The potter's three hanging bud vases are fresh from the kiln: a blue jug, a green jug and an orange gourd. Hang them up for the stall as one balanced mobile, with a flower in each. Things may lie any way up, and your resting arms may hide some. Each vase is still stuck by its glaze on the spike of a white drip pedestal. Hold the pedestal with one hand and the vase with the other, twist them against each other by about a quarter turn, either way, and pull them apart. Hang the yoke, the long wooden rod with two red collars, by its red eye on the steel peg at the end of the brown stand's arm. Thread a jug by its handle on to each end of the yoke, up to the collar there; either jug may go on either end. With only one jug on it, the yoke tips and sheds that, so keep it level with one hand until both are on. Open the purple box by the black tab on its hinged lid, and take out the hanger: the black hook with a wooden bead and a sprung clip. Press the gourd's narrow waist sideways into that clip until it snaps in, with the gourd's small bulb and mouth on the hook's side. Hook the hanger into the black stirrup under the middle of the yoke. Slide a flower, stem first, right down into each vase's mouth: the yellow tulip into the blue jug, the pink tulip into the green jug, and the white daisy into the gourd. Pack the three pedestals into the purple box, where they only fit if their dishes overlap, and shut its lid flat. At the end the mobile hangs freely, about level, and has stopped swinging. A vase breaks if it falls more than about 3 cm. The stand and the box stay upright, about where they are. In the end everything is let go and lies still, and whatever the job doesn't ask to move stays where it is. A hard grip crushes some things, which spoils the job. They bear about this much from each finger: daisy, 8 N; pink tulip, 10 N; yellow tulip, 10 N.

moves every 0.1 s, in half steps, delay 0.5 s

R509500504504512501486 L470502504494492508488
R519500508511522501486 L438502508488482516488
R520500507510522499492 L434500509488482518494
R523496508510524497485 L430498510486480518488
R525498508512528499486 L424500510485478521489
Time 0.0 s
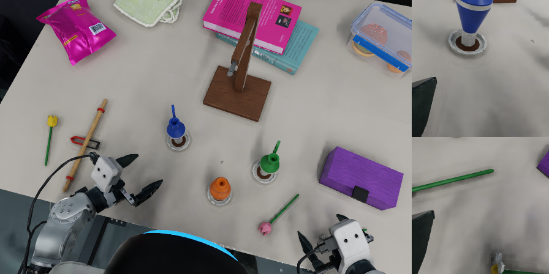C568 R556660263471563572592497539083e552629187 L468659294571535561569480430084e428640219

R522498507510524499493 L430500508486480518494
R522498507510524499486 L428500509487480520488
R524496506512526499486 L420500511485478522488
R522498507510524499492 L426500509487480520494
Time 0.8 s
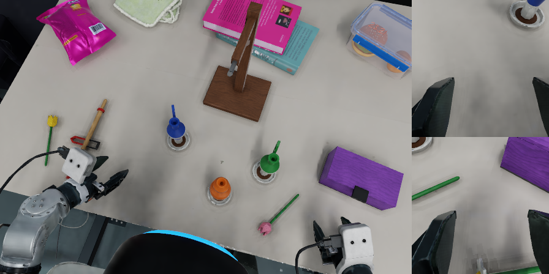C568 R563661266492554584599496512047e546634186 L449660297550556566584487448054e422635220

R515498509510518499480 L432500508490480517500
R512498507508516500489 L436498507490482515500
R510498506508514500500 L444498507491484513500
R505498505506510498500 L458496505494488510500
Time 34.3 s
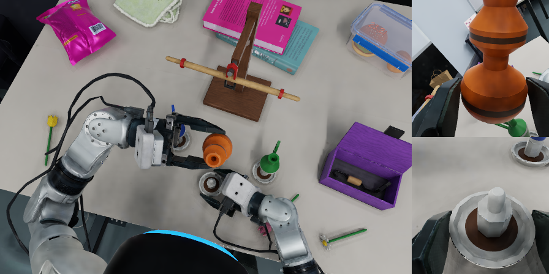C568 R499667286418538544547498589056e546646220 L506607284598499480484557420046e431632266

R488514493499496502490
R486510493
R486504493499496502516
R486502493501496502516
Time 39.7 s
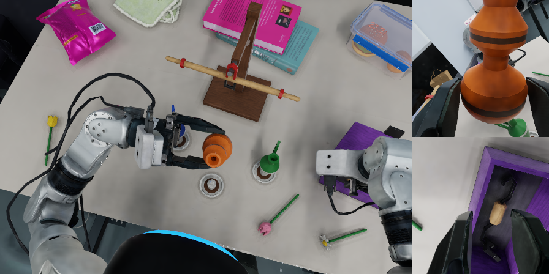C568 R573657286505600503519496598025e569608237 L506607284598499480484557420046e431632266

R517484510505506497500
R513484509505506497500e501482502
R513484509506506498500e501482502
R512486507506506498500
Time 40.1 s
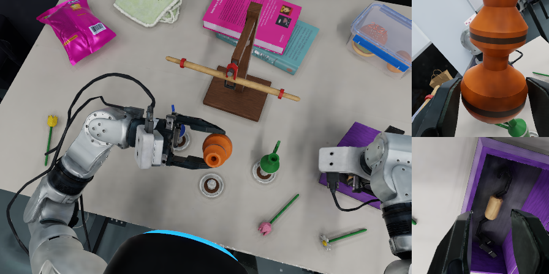C568 R575657287507600502519497598025e569607239 L506607284598499480484557420046e431632266

R514488505506506498500
R510486508506504498500
R507490504
R503492505
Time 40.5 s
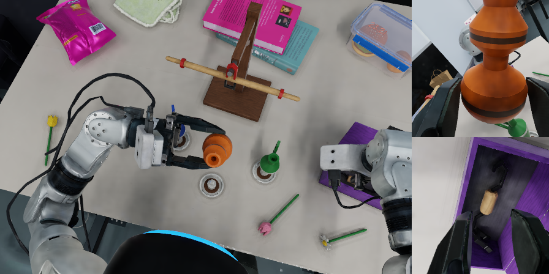C568 R577657288509600501519497598025e568606240 L506607284598499480484557420046e431632266

R501496504
hold
hold
hold
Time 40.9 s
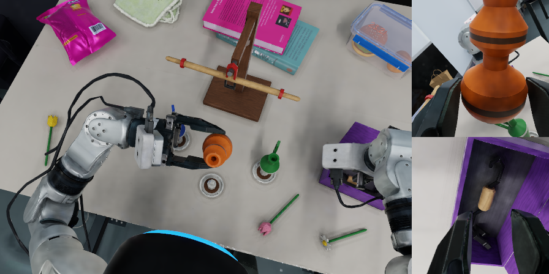C568 R578656288509600502520496598025e568605240 L506607284598499480484557420046e431632266

hold
R512512497501514502500
R525524493501526504500
R531536492501532504500
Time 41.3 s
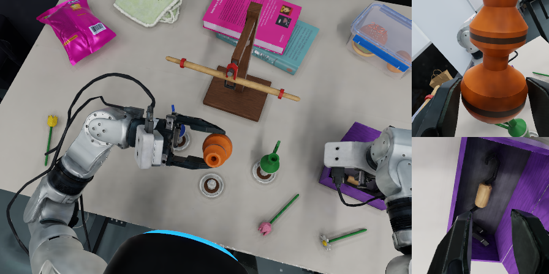C568 R578655289510599503521495598025e568605240 L506607284598499480484557420046e431632266

R527540493502530506500
R519540495501522504500
R511542495501516502500
R505540497501508502500
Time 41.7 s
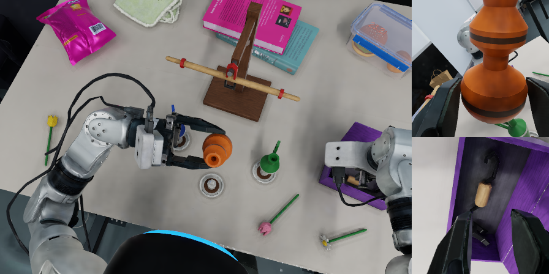C568 R579656289510599503524494597025e568605240 L506607284598499480484557420046e431632266

R501536498
R499530498
R498520499
R499518496
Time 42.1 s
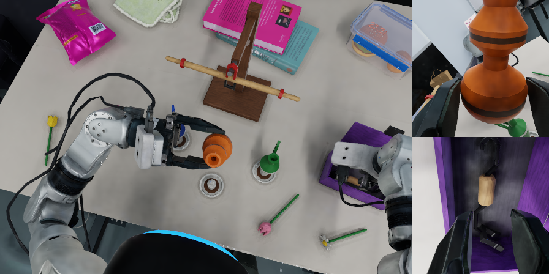C568 R584662288508600503540494592025e567608241 L506607284598499480484557420046e431632266

R499520496
R497522497
R497522497
R498518494
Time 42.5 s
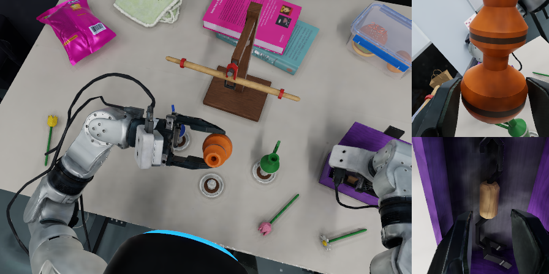C568 R585668288508600503542494590025e566611242 L506607284598499480484557420046e431632266

R498516494
R498514492
R498512492496498499475
R500510492496498499475
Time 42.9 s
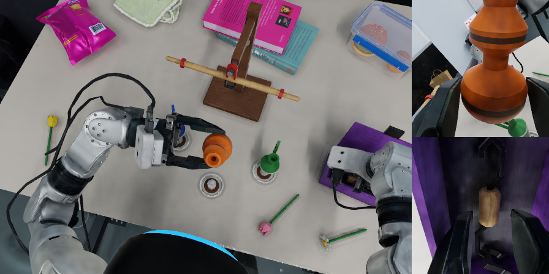C568 R585670288507600504543493590025e566612243 L506607284598499480484557420046e431632266

R500508494496500499486
R498508494496498499486
R498508494496500499486
R497508495
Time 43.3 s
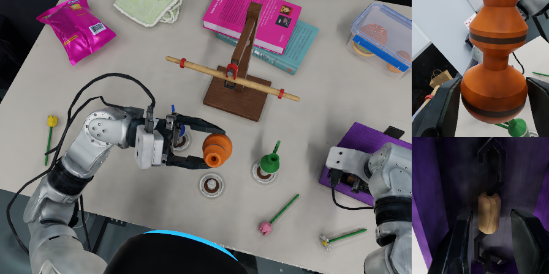C568 R584671288507600504543493590020e566613243 L506607284598499480484557420046e431632266

R497508495
R497508495
R498508494
R498508494
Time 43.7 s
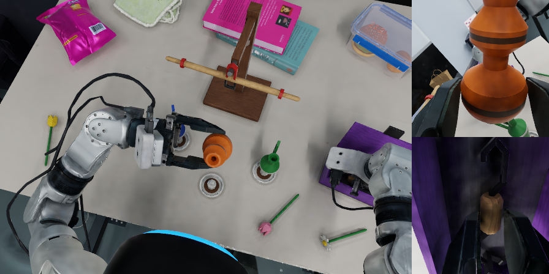C568 R584671288507600504543493590014e566613243 L506607284598499480484557420046e431632266

R498508494
R498508494
R497508495
R495480495
R492454494
R486432495501498502490
R484424500503498503490
R461430502505496513490
R444434500508494521490
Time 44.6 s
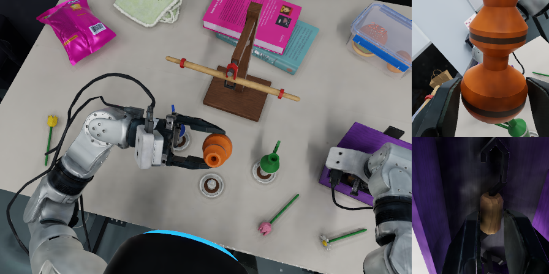C568 R585671288508600504543494590014e566612243 L506607284598499480484557420046e431632266

R457458501507496517490
R447464502508494521490
R434466499509492527490
R435468498509492527490e506476482
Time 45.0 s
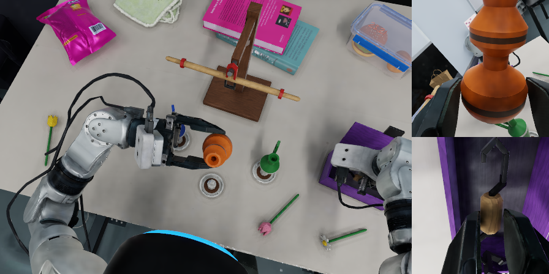C568 R583661287507600503542494591014e568608240 L506607284598499480484557420046e431632266

R431472496507492527490e506476482
R423474491508492531490
R427480490506492530490
R432478493508494529490 L486526504
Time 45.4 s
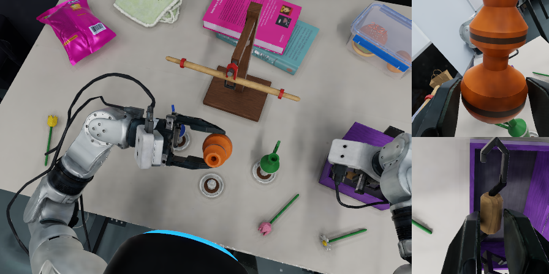C568 R575654286496600506540496592014e570604237 L506607284598499480484557420046e431632266

R433476495508494529490 L473552507
R431474491508494529490 L465568509500500500490
R425470491509492533490 L463568510496502501490
R421466490509490535490 L461568508492504500490
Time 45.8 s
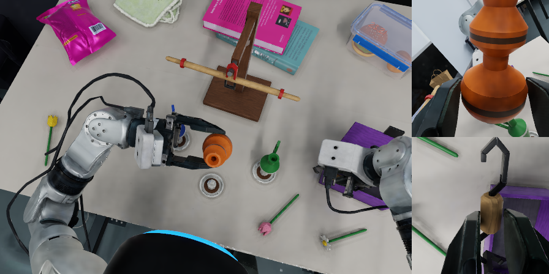C568 R563649284479597508535500594014e571601233 L506607284598499480484557420046e431633266

R434470493508492531490 L467552507492504500490
R434466494508492531490 L472542505484504502490
R430462492509492535490 L478536504476506502490
R442466492508492529490 L484526502475506500490
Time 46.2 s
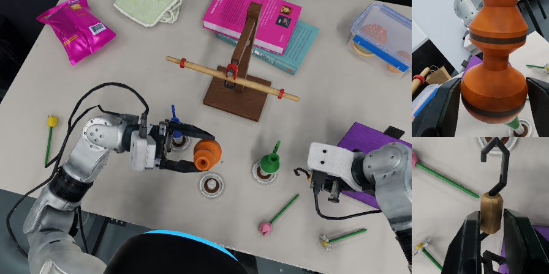C568 R551646282463592510532502595014e571600231 L501616285598499480483555418046e430636261

R440460493508490531490 L491524498471508501490e493492504
R436454494507490535490 L495526497466510503490e491488506
R447462493506492530490 L499520496472508503490
R445456494506490531490 L505520495469508502490
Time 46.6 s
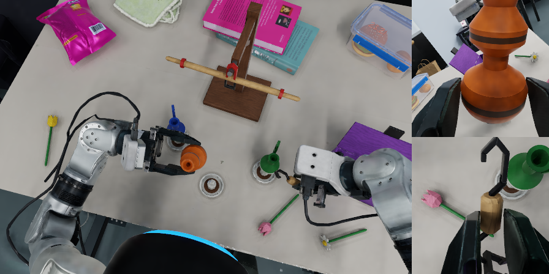C568 R539642280446583511526505596014e572601229 L495626287598500478481548414046e430639258

R440448493505488536490 L507524494464510505490
R453458496506492530490 L505518497472508503490
R455454495504492532490 L511520495469508502490
R451446494505488536490 L518522491464510503490
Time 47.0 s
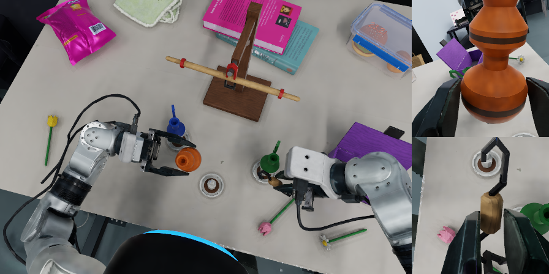C568 R529636279431572510520506598014e572601229 L493631288597497475477532408046e429638258

R445436494505486544490 L528524488458512505490e510498516
R451436494506486546490 L532524487456512505490e513496517
R460440496504486547490 L538520486454512506490
R464444497506484546490 L542514487452512506490
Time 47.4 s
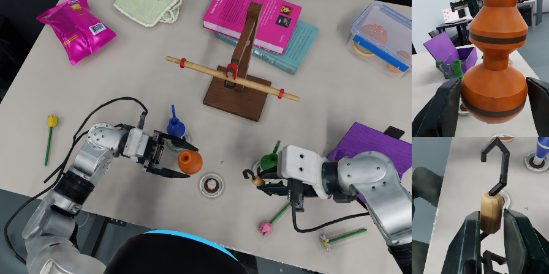C568 R521630278419558507514507599014e572603230 L494635288596495471472515405046e430638259

R472456495505484542490 L545502484458512505490
R480466495504486538490 L541494483464510505490
R486474495504490530490 L533490483472508503490
R493482498503494520490 L524486481480506501490
